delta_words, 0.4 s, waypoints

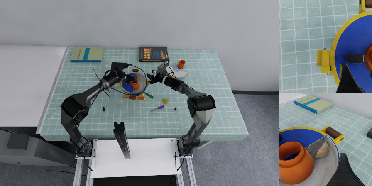R 89 778 631, -64 37 67, 73 1 69, 44. L -84 772 571, 6 87 49, 100 -2 -9, 34. Camera 968, 1 85 52, 100 -2 0

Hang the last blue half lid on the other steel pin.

R right 82 down 22 away 30 tipnear 11 cw 27 tipright 3 open 1 L right 1 up 4 away 1 tipright 1 open 1
